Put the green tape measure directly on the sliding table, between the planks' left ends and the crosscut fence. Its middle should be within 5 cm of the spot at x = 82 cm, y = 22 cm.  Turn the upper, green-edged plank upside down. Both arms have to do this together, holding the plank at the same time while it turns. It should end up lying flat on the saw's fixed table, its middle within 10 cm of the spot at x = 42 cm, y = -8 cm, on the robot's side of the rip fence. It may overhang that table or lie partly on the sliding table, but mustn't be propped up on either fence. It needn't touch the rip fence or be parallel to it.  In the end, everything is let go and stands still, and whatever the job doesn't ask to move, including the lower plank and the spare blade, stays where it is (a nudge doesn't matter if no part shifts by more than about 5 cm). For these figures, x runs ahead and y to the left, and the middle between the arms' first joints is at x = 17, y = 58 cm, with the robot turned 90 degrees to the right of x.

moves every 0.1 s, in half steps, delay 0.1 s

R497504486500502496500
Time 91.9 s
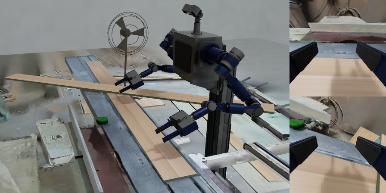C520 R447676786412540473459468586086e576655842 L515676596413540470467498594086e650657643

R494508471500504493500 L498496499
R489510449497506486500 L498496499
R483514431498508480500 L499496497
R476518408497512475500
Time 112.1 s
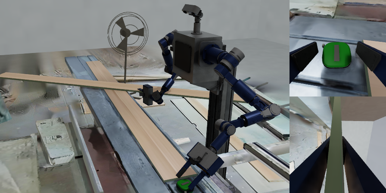C520 R484707867448499585500400499015e558660843 L539700535432565465455500589086e653643600

R498496520498502508490 L510462503
R497496524497502510490 L510464503
R496498530495502509490 L507474504
R494496534497502510490 L505484503
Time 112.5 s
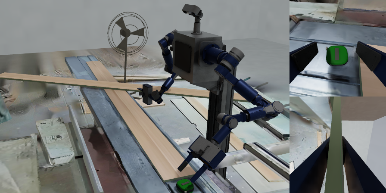C520 R484707871448500586501400500015e558659845 L541692536432565465455500589086e656640599

R493496535497502510490 L503492499
R493498535496502507490
R493498535496502507490
R491498534496502507490
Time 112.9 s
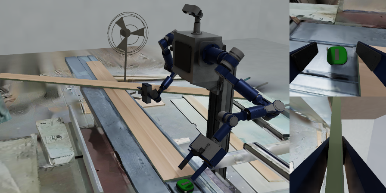C520 R482707879450500586501400500015e557657848 L541690536432565466455500589086e657639599

R491498534496500507490
R491496534498500508490
R494498534498502508490
R494498534496502507490
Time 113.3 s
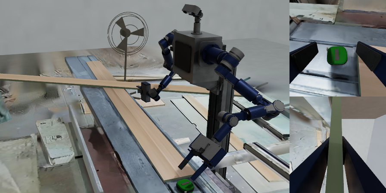C520 R481707886450499587501400500015e556655852 L541690536432565466455500589086e657639599

R491498534496500507490
R491498534498500508490
R493498535498502508490
R494498534496502507490
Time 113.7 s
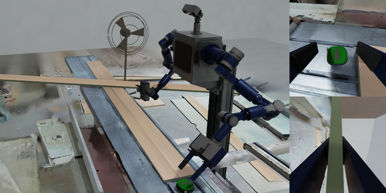C520 R479707893451499587501400500015e554653855 L541690536432565466455500589086e657639599

R498498534496500507490
R502498536496500507490
R512498531498498508490
R521498527498498508490
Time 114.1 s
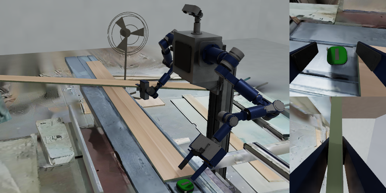C520 R479707900450500587501400500015e554651858 L541690536432565466455500589086e657639599

R528500519496498507490
R532500512496496507490
R536498510498496508490
R537496508498498508490
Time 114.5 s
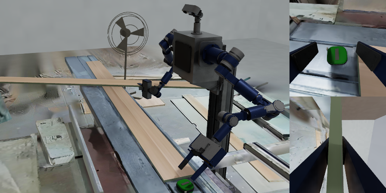C520 R484707904447499585502400500015e557648861 L541690536432565466455500589086e657639599

R535500507498498508490
R535500507498498508490
R536500506496498507490
R539502505497498505490
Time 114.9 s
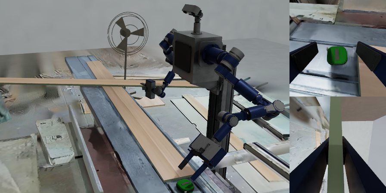C520 R490707905445499584503400500016e561646862 L541690536432565466455500589086e657639599

R532502505
R526502504497498505490
R520502502
R514500504
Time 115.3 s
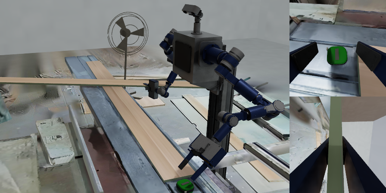C520 R496708905444499583503400501015e565645862 L541690536432565466455500589086e657639599

R506498501
R503498502499500506490
R503500502499500506490
R502498501497500505490
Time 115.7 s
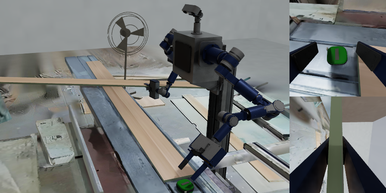C520 R497708906443499582503400500015e565645862 L541690536432565466455500589086e657639599

hold
hold
R502500501497502505490
R502500501
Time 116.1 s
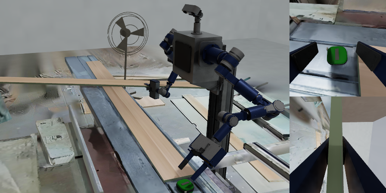C520 R498708905444499583503400500015e565645862 L541690536432565466455500589086e657639599

R501498498
R499498495
R496498491
R494498487
R491500480498502503490
R490500478497504505490
R486500473
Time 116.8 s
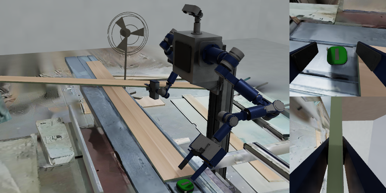C520 R498708903446499584503400500015e565646860 L541690536432565466455500589086e657639599

R482498468
R480498467498502503490
R478498466497502505490
R476500467497502505490
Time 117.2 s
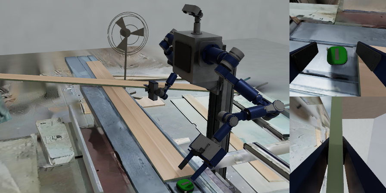C520 R496708897449499586503400500015e564649857 L541690536432565466455500589086e657639599

R475500468497504505490
R471498471495504504490
R469498474495502504490
R467496478498502503490
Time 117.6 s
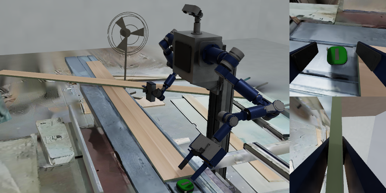C520 R492708891452499588504400501015e562653853 L541690536432565466455500589086e657639599

R464496478497504505490
R461500483497506505490
R461500488498506503490
R459500491496504502490
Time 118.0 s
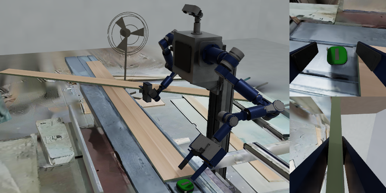C520 R485708888457499590504400501015e558657849 L541690536432565466455500589086e657639599

R459498494496504502490
R461496502498504503490
R462498510498504503490
R466500517
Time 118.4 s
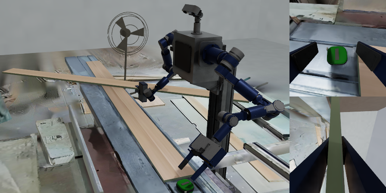C520 R478707888460499592504400501016e552659847 L541690536432565466455500589086e657639599

R469498521498502503490
R476500525
R478498529
R480498530
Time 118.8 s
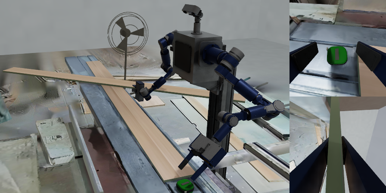C520 R472707892461500592505400502016e548659847 L541690536432565466455500589086e657639599

R480498530
R482498529
R482498529
R483498532
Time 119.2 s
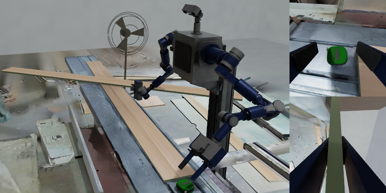C520 R469707899461500592504400502016e546658850 L541690536432565466455500589086e657639599

R483498532
R483498532
R483498532
R483498532
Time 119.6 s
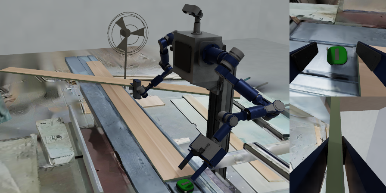C520 R466707906461500592504400502016e544656852 L541690536432565466455500589086e657639599

R484498530
R486498531
R485498533
R483498532
